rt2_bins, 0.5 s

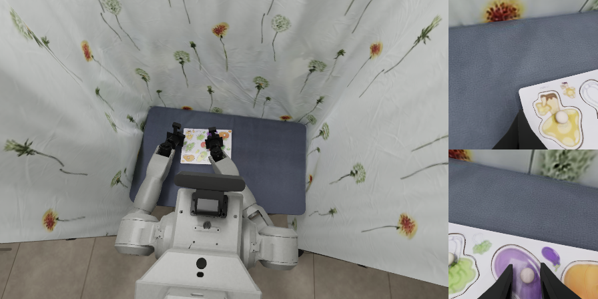R 574 58 25, 79 21 -58, 25 -97 0, 25. L 565 246 46, 76 -18 -63, -23 -97 0, 0. Camera 37 -35 1371, 32 1 -95, 8 -100 2

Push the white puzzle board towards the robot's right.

0 113 106 145 127 130 129 182 94 130 128 129 130 133 255
